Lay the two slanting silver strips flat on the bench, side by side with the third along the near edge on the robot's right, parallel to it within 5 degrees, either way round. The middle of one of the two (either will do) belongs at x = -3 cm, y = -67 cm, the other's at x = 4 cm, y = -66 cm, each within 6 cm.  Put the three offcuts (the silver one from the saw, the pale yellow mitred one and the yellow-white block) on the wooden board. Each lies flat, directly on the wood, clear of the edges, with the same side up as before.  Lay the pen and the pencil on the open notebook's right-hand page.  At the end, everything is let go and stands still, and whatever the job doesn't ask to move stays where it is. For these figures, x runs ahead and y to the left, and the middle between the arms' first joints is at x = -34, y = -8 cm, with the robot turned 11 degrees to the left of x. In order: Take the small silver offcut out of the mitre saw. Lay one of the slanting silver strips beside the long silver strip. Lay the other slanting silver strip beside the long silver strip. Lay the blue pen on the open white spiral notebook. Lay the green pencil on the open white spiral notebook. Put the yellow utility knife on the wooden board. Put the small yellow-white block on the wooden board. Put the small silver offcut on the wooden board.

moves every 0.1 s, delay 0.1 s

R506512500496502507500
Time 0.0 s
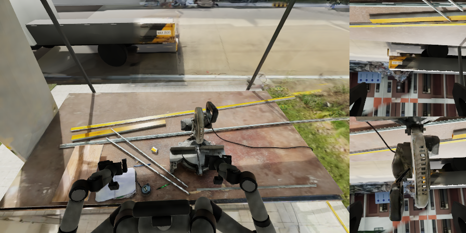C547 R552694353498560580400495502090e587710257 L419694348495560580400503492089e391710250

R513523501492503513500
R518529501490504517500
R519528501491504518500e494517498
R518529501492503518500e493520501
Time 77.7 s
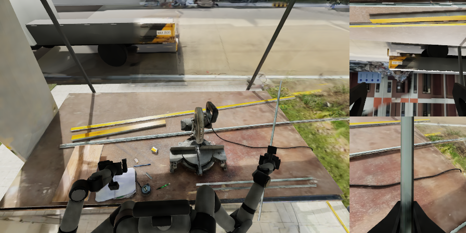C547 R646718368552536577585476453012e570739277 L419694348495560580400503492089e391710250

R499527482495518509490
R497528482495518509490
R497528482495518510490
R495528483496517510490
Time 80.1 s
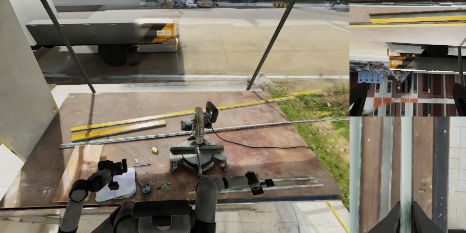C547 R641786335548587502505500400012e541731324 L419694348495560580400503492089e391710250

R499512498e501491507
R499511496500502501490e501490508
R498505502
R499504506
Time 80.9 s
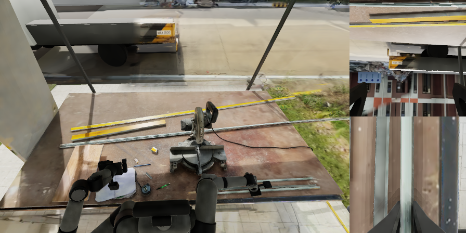C547 R641794335548588502504500400012e541729326 L419694348495560580400503492089e391710250

hold
R501499503
hold
hold
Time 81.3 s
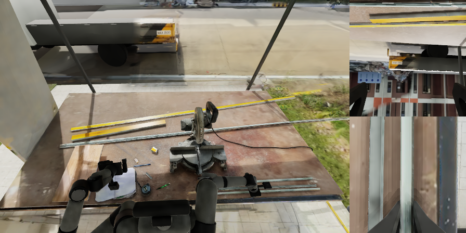C547 R641795334547588501503500400012e541727327 L419694348495560580400503492089e391710250

hold
hold
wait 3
R500500499500500500515 L493513505496497494460
R500500499500500500515 L486525509492495488460
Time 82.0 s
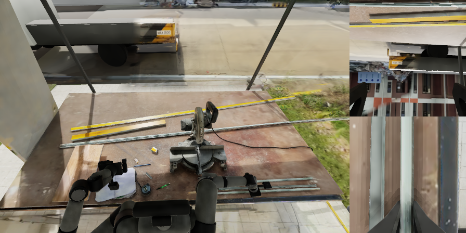C547 R641795335548588501503500400012e541727327 L419695348495561579400504491082e391710250

R500500500500500500513 L487522508493495490460
L486519508495495489478e503514504
L484525510493495486494e503517506
L487518508496495490500
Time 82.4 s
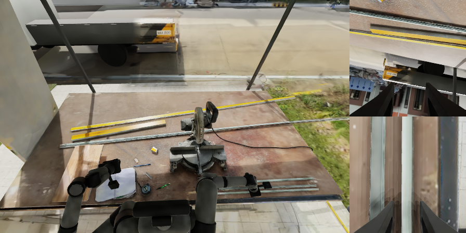C547 R641794335548588502503500400026e541727327 L414706351503569572403520485032e391712250

R499487499e499492507 L486515508497496491500
R500474499e497489510 L483524511494495487500
R499475504 L486521509495496489500
R497478506 L487521509496497488500e503514506
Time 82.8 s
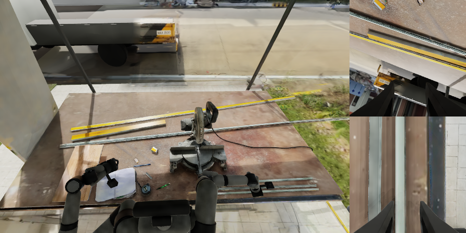C547 R642788333549587501502500400026e541725329 L409714355509573568408532478032e392716251

R494477505 L485526511495497485500e503516509
R496479503 L483519509497496489500
R498477505 L486517510498496490500
R496476504 L488525512496497488500
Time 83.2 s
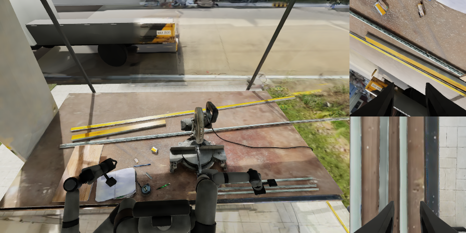C547 R642779333548588501502500400026e540723330 L404724358520574564416547471032e392720254

R497477503 L487526511495496488500
R498488504 L489523512496495490500e503511510
R497498502 L491526515496495490500e503512512
R497501502e499494504 L489528515496493490500
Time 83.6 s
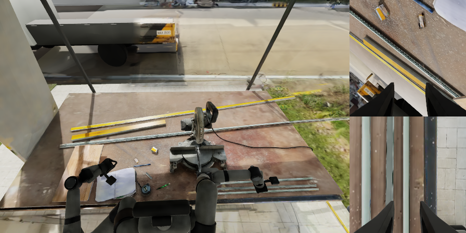C547 R642772334548588502503500400026e540721331 L400735362529575560426557464032e392722256

R497501502e499492505 L493528517495491491500
R498500504 L499530517493490493500
R497503504 L501527515493491495500
R497503502 L506524515491488498500
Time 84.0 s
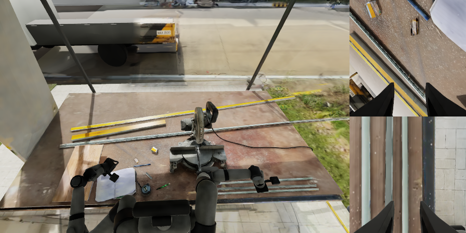C547 R642771334549587501502500400026e540720332 L398748368531576557439562450032e392725259

R498502501 L511525516489486500500
L519522513487488502500
L518518511486487503500
Re500493504 L519512511486487503500
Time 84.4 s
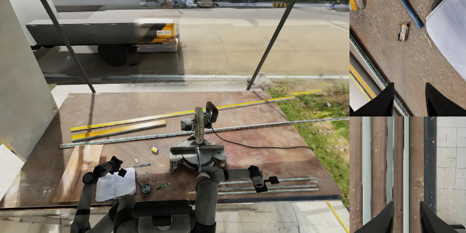C547 R642771334548588501503500400026e540720333 L403759374522585549453553429032e391725262

Re500492504 L519512510486488503500
R501498501 L518512511487488502500
L518510511487487501500
L517508511487487500500
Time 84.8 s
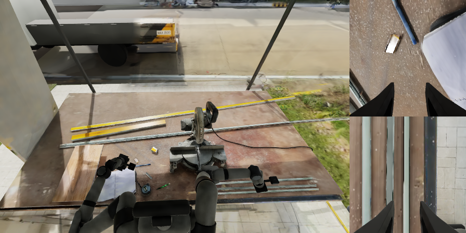C547 R641771334548588501503500400026e540718333 L411766377514594533469535412032e388721271

L516506513488487499500
L515506514489486498500
L514508515489485497500
L517509514489485495500e511501531
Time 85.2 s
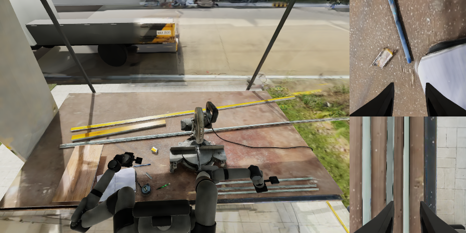C547 R642771334548588501503500400026e540718333 L418772381512598516488518402032e388719283

L518510513490485494500e511500530
Re500494503 L509502510495491497500
Re500493503 L508504508497495498500
R499500502 L507511505496494498500
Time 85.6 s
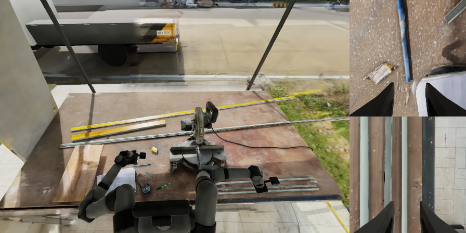C547 R642771333548588501503500400026e540717334 L423776384516598507505507400032e391719293

R499501502 L510514503495494497500e505498512
L508511502497496498500e502494511
L504504506499496498500
L501502506499496499500
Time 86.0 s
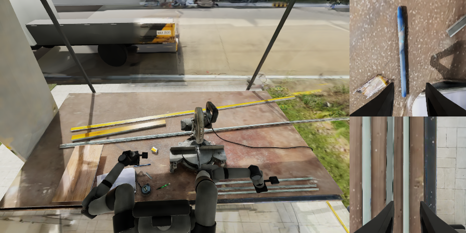C547 R642771334548588501503500400026e539717334 L426781385519598503511501401032e393720297

L504505502
L505507500e499495504
L502508500e499494504
L501506501
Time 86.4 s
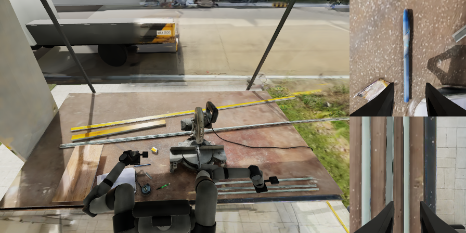C547 R641771334548588501503500400026e539717334 L428783386521598502513500401032e394720298

L497503502
L499502501
hold
hold
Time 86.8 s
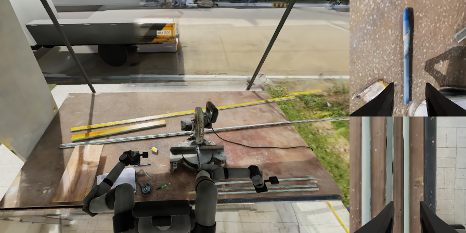C547 R641772334548588501503500400026e539716334 L427784386520598502514500401032e394720299

hold
L503511501
L505518502
L507520502
L507515503501502499500
L505512502
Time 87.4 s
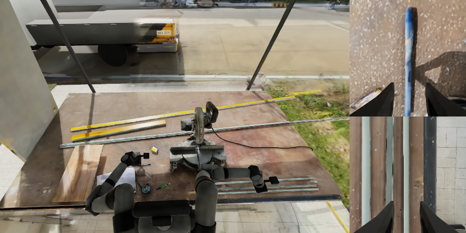C547 R641772334548588501503500400026e539716334 L428790387520598502514500401032e396722300

L505510500
L504508499
L504508499
L503509499
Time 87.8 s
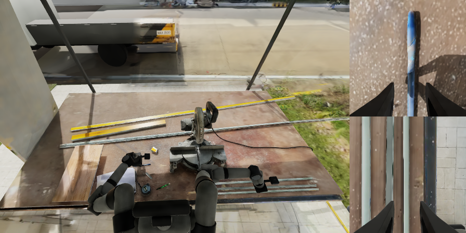C547 R641772334548588501503500400026e539716334 L429793388520598503514500401032e398723300

L503510499
L503507498
L503506498
L503506499
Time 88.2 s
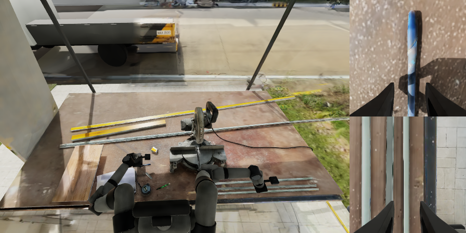C547 R641772334548588501503500400026e539716334 L430795388520598503514500401032e398724301

L502505499
L502503498
L502502499
L502502499
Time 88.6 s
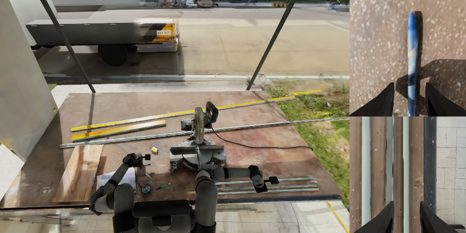C547 R641772334548588501503500400026e539716334 L430796388520598503513500401032e399725301

L502502499
L501502499
L501502499
hold
hold
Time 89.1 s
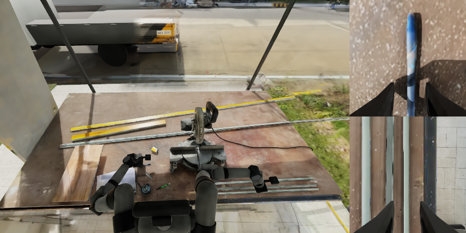C547 R641772334548588501503500400026e539716334 L430796388521598503513500401032e399725301

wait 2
L500500500500500500494
L500500500500500500494
L500500500500500500488
L500500500500500500488
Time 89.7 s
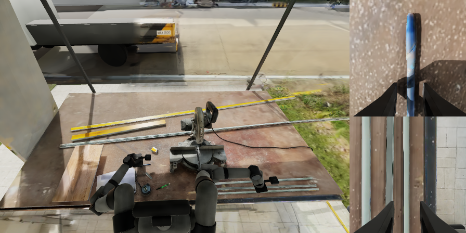C547 R641772334548588501503500400026e539716334 L430796388521598503513500401024e399725301

L500500500500500500488
L500500500500500500491
L500500500500500500492
L500500500500500500494
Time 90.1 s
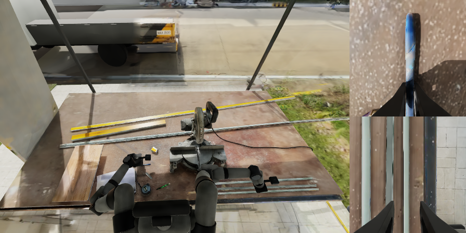C547 R641772334548588501503500400026e539716334 L430796388521598503513500401008e399725301

L500500500500500500495
L500500500500500500495
L500500500500500500504
L498477499
L496455499
L484449506500507501500
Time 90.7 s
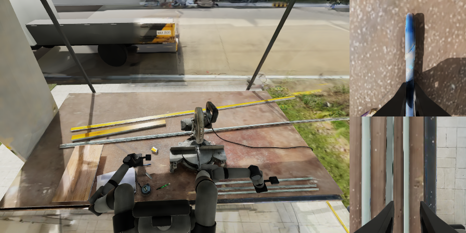C547 R641772334548588501503500400026e539716334 L432793386521598502512499401008e398723300

L470454515501513502500
L465470516501516501500
L467483515500517500500
L469491514499517500500e499480516
